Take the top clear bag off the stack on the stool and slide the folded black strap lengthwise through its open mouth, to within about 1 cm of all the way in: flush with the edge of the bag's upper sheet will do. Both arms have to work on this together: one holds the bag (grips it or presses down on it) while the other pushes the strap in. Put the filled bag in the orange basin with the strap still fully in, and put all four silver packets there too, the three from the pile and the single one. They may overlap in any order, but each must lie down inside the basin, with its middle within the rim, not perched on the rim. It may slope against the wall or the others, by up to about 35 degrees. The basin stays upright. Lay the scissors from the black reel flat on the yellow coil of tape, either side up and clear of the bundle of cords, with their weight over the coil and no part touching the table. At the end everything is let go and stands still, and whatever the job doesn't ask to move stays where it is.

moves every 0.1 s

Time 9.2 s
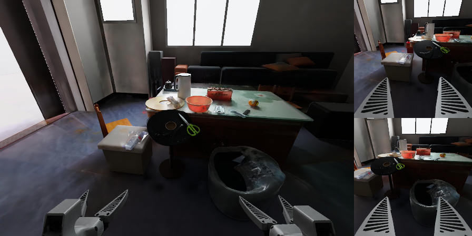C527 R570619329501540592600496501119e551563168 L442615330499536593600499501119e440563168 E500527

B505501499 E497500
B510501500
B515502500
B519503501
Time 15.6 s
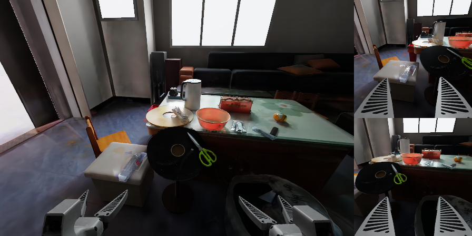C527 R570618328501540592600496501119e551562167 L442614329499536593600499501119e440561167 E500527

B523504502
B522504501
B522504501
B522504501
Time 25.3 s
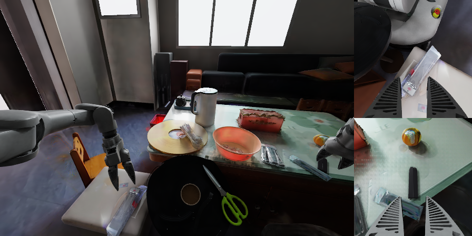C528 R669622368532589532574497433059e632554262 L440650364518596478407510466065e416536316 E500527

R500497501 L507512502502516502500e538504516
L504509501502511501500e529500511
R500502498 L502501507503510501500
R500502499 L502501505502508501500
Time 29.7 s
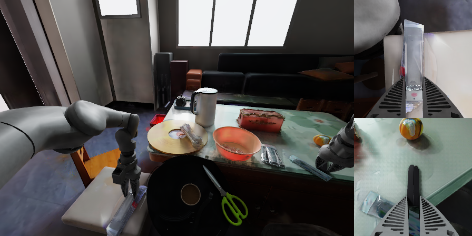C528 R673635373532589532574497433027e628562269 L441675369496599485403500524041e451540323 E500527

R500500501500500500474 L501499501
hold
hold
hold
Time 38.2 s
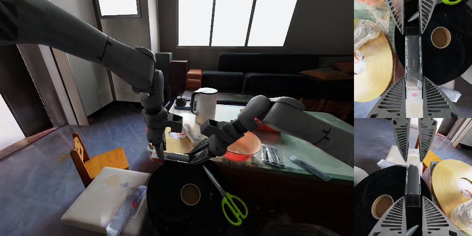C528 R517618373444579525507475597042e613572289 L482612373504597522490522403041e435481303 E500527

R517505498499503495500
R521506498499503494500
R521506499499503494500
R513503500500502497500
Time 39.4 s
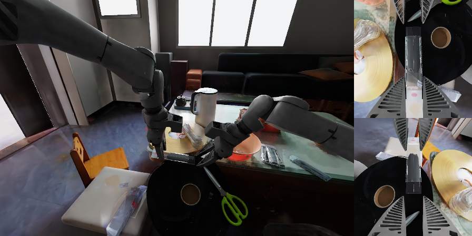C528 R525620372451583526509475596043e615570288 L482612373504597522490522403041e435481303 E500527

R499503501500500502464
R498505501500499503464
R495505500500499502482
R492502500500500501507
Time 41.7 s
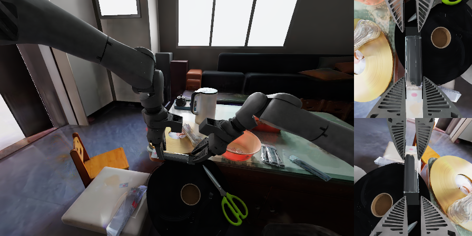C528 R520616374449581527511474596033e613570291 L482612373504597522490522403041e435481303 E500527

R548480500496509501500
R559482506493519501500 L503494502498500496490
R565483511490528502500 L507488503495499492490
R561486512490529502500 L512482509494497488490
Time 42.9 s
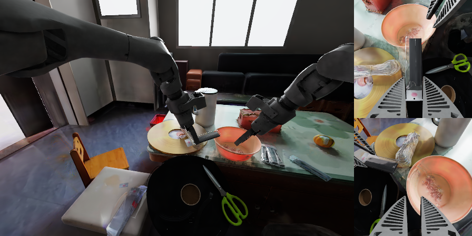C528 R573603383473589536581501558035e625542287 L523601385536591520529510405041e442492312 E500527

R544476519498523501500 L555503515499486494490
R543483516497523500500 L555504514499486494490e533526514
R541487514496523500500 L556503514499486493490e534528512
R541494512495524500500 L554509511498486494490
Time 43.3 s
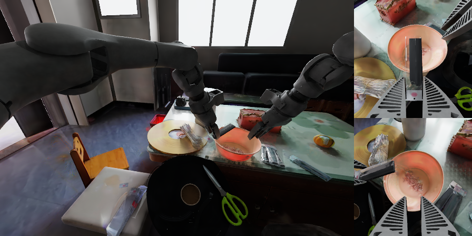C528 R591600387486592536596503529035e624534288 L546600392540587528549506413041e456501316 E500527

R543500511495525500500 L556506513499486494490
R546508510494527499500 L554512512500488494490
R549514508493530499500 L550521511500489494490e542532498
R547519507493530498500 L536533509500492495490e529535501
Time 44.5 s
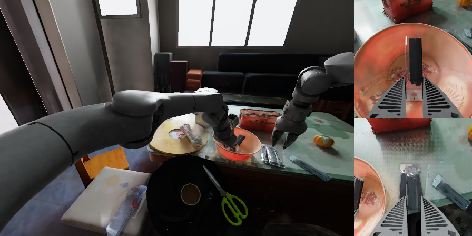C528 R624614388512597519592496462035e620527295 L573629401543582539567500426041e480527316 E500527

R495494505 L499505500e497506502
R497498502 L497505499
R499502500 L497503500
L498501501
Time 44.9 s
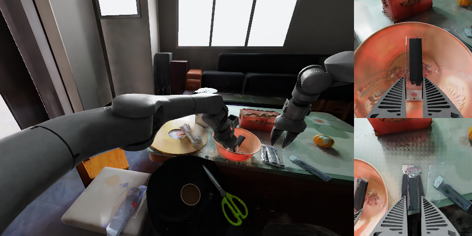C528 R623613389512597520592497461035e619527295 L573630401543582539567500426041e479528316 E500527

R499498501 L498501501
hold
hold
hold
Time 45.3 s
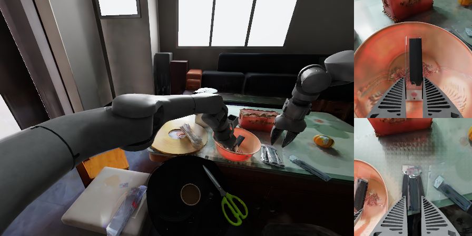C528 R623613389511597520592497461035e620527294 L572630401542582539568500426041e480528316 E500527

hold
R501511502503500499518 L500498499500500500518
R502521503506500498518 L500497499500500500518
R504531502507500497510 L498487498500500500517
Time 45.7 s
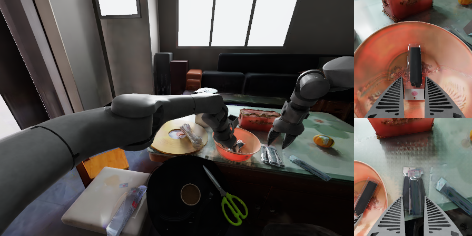C528 R623617391513596526592498461051e622529291 L572629400542582539567500426054e478527317 E500527

R504537501508501496500 L497478497500500499505
R504534499505501497500 L494461497
R502527498e503504494 L490450495
R503521499e499500501 L481442490
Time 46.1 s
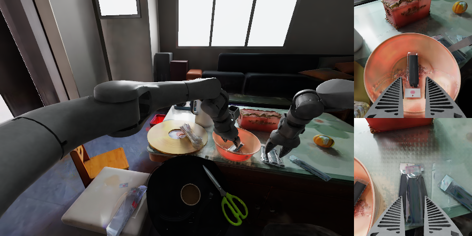C528 R623630391516594531592498460051e625533286 L570615397543582538567499426056e469521319 E500527

R503511505 L472442485
R503506504 L462458482e442497509
R503505499 L457475480e440508507
R502503498 L462496480
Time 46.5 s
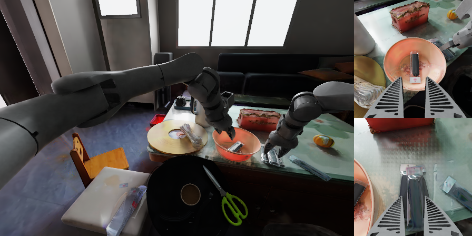C528 R623631393516594532592498460051e625533287 L557600389543581539567500426056e449518322 E500527

R503503498 L472499486
R503503498 L486499493
R503503498 L495499498
R502502499
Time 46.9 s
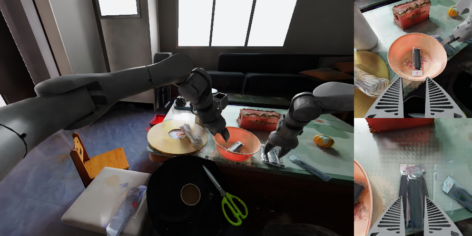C528 R624632392516593532592497461051e625533287 L551600386542582539567501426056e442520322 E500527

L501499499
L501499499
L502498499
L502498499
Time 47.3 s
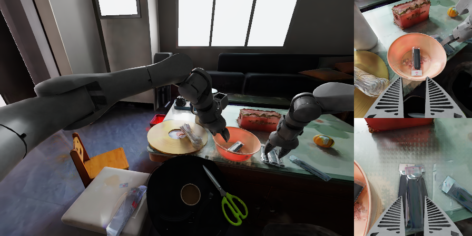C528 R624632392516593531592497460051e625533287 L551600386543582539567500426056e441520322 E500527

hold
R500500500500500500460
R499500500500500500460
R499500500500500500467
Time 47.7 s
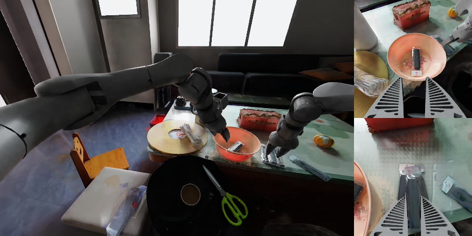C528 R624632392516593531592497460032e625533287 L551600386543582539567500426056e441520322 E500527

R500499500500500500469
R500499500500500500469
R500500500500500500469
R500487500500499500490 L488500498
R500474500 L475501495501499499500
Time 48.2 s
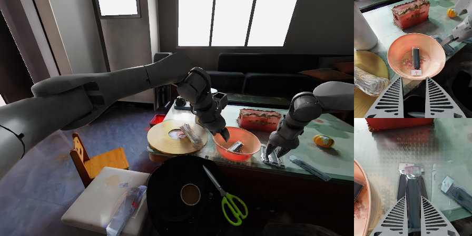C528 R624630391517594531592496461032e625532287 L549599385543581539567500426056e437520321 E500527

R498453502501492501490 L454503493502498498500
R496439504502486501490 L441505490503498497500
R475446508502481500490 L429507489503497497500
R452460512501478500490 L423508489503497497500
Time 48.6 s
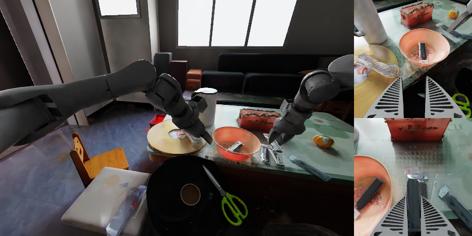C528 R618612393509594534598497481032e624526288 L528599380546577543568500427056e414526313 E500527

R434478515500478500490 L421508488503497497500
R429487516501479500490 L420509487503496498500e435519444
R426494514500479500490e481499525 L420509486503496498500e443515435
R426497512499479500490e477501528 L420517482501497498500
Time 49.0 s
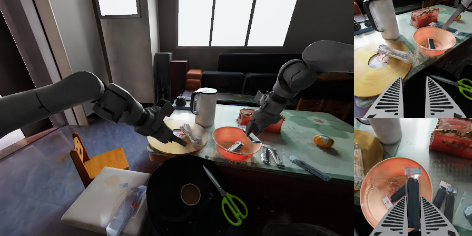C528 R590605400499593537599497511032e618523296 L500599375549572549570501429056e390531292 E500527

R442521507499482500490 L430515485501497498500
R456536506499485500490 L440511490501497499500
R476545503499490500490 L456508492
R490546502500494500490 L466506495501498500500
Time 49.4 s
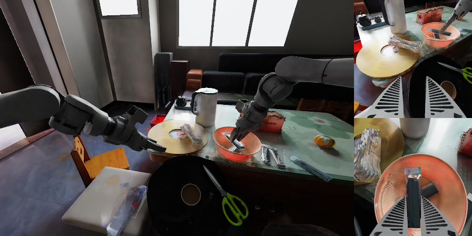C528 R576619403493593535596496529032e613528302 L480602371550570551572500430056e380528271 E500527

R497537500 L477503497
R499528498 L482503497
R500514499 L486506496500499500500
R500506499 L485521490496499500500
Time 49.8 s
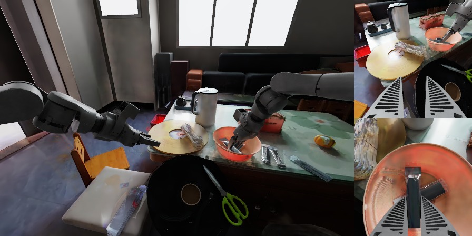C528 R576628403492593535595497530032e613532302 L475596373550566555572503431056e379528264 E500527

L485528486495499500500
L485524489496499500500
L484527487495499500500
L482520489496499500500
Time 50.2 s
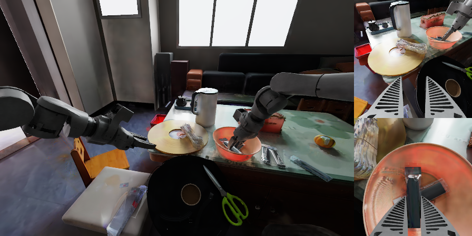C528 R576628403492593535595497530032e613532302 L470597371551566556573502431056e379533258 E500527

L480521488496499500500e497523485
L480523488496499500500e496537487
L478519488497499498500
L475512490
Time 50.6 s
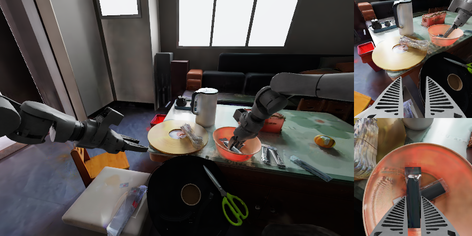C528 R576628403492593535595497530032e613532302 L462600369551565556573502431056e377543252 E500527

L473515489498499498500
L473513490e500528479
L484512492e501519488
L495507496
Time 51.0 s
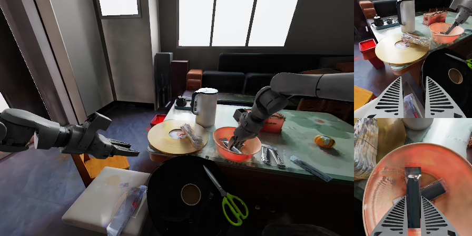C528 R576628403492593535595497530032e613532302 L454603366552565556573500432056e377551246 E500527

L498504499
L497503499
L497503499
L497503499
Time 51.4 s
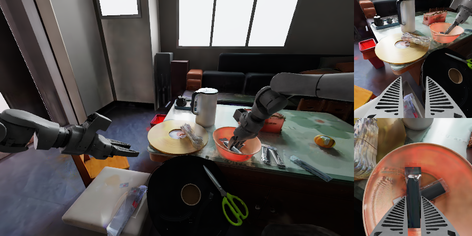C528 R576628403492593535595497530032e613532302 L454603366552565555573500432056e377551246 E500527

L498502500
hold
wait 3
R500498500500500500523
R500496500500500500523
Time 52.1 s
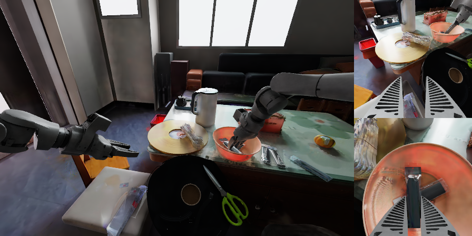C528 R576628403492593535595497530041e613532302 L454603366551566555573500432056e377551246 E500527

R500483498499500500522
R501470497499500500505
R510454494
R519445490501498501500
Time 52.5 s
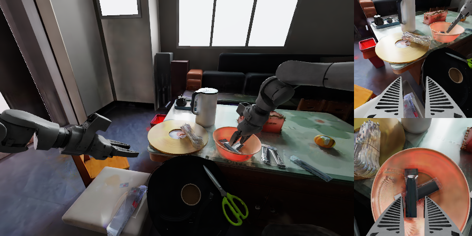C528 R579617400492594533595497531053e615528300 L454603366551566555573500432056e377551246 E500527

R541460482
R561479478500499500500
R569492474499499500500
R568495474
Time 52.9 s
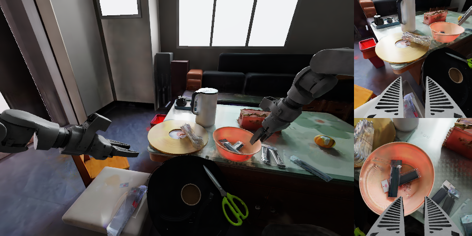C528 R602611391492594533594497534053e623527290 L454603366551566555573500432056e377551246 E500527

R566496473499499501500
R565495474
R563495476500499501500
R564495479
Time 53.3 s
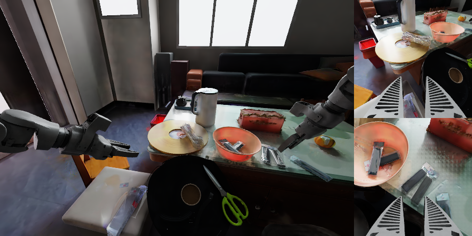C528 R629612380491595530593497536053e629529278 L454603366551566555573500432056e377551246 E500527

R563498480501499501500
R562501480
R557505482501499501500
R554507483
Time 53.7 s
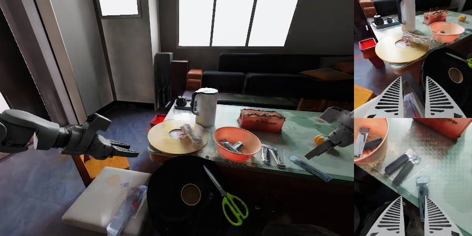C528 R653614371490595530592498538053e631532272 L454603366551566555573500432056e377551246 E500527

R542506487501499500500
R531507489
R516504495
R506502498
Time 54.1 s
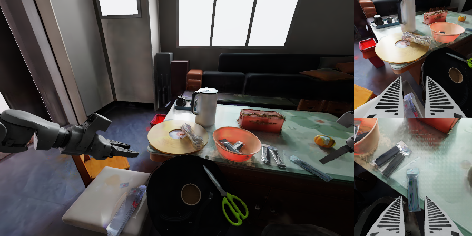C528 R664616367490595530592498539053e631534270 L454603366551566555573500432056e377551246 E500527

hold
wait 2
R501505500504500501500
R502511499508500503500
R501518501510500505500
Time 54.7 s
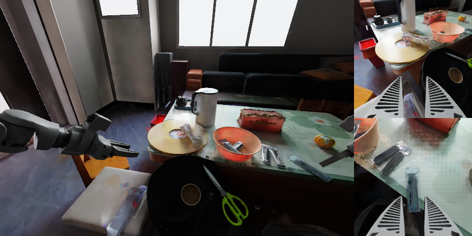C528 R664621367488593535592497540053e632537266 L454603366551566555573500432056e377551246 E500527

R499522504511500506500
R497520511508501503500
R495506525507501500500
R493511517
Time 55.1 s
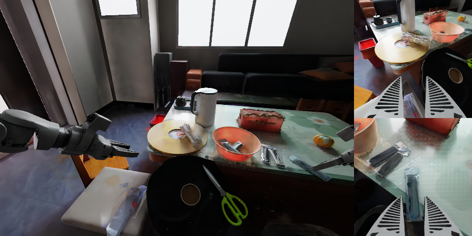C528 R663630371485589543592497539053e632538263 L454603366551566555573500432056e377551246 E500527

R495516508e499493511
R497512508e499492511
R499503513
R499502508
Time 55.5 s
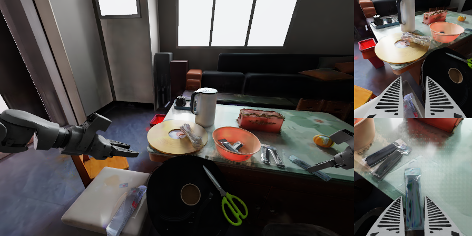C528 R661635373485589543592497539053e632537266 L454603366551566555573500432056e377551246 E500527

R500502501
R500498503
R499497503
R499497503
R499497503
R500497503
R500498502
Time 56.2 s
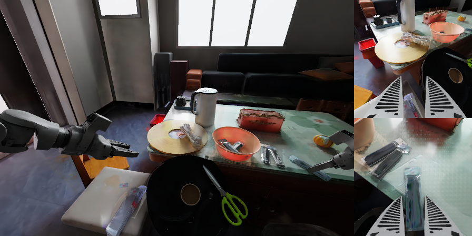C528 R661635373485589543592497539053e632537266 L454603366551566555573500432056e377551246 E500527

hold
hold
R500499500500500500460
R500499500500500500460
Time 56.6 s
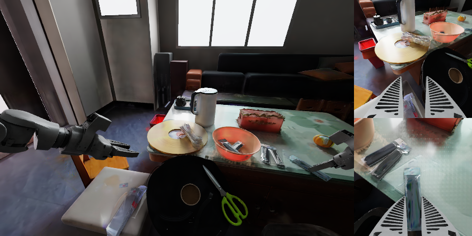C528 R661635373485589543592497539034e632537266 L454603366551566555573500432056e377551246 E500527

R500499500500500500465
R500500500500500500469
R500500500500500500469
R500500500500500500469
R500489500
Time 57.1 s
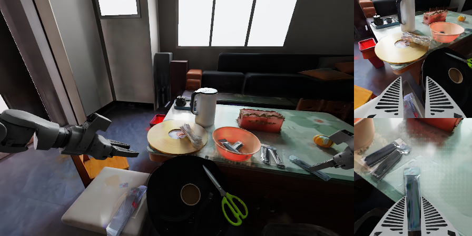C528 R661634373485589543592497539032e632536266 L454603366551566555573500432056e377551246 E500527

R500477500
R501460500
R500449501500502500490
R488445508501503500490
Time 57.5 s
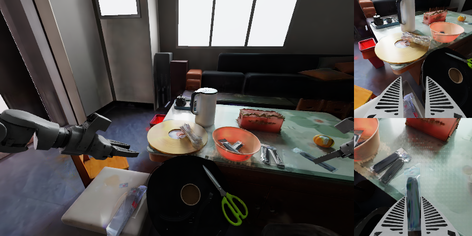C528 R660619373485589543593497537032e632532265 L454603366551566555573500432056e377551246 E500527

R476447513501503500490
R457466520
R444484525501502500490
R436496524
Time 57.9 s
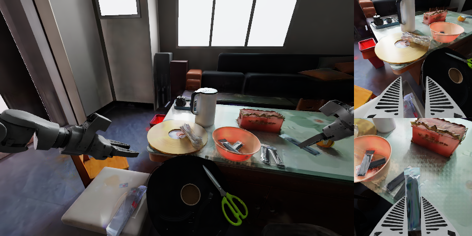C528 R642607382486588545594498534032e632527267 L454603366551566555573500432056e377551246 E500527

R437502521498502499490
R438505520498502499490
R438506519
R439507519498501499490
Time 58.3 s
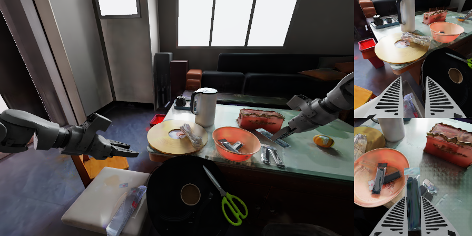C528 R616605393487588546595498531032e629522275 L454603366551566555573500432056e377551246 E500527

R439506520
R439508521498501498490
R438507523
R455526517499501499490e486510529
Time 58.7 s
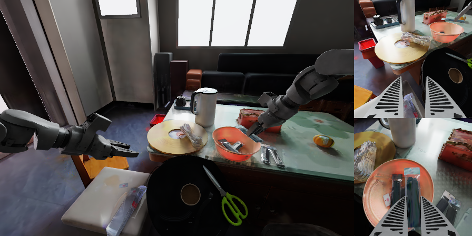C528 R592605402489588546596497529032e623519287 L454603366551566555573500432056e377551246 E500527

R472543511e491523520
R489557499497501500490
R495551498
R500537499
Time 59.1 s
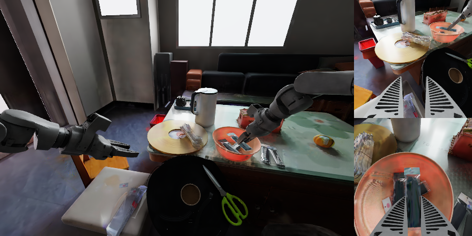C528 R587622404489589545596498528032e622526291 L454603366551566555573500432056e377551246 E500527

R502529498
R502516498
R502509498
R502504499
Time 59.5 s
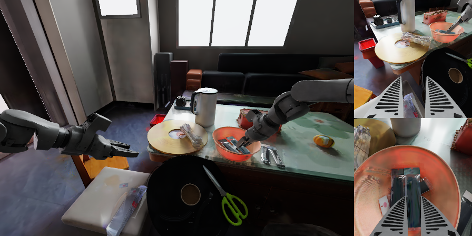C528 R587627404489589545596498528032e622528292 L454603366551566555573500432056e377551246 E500527

R502504499
R502504499
R502504499
R501503499
hold
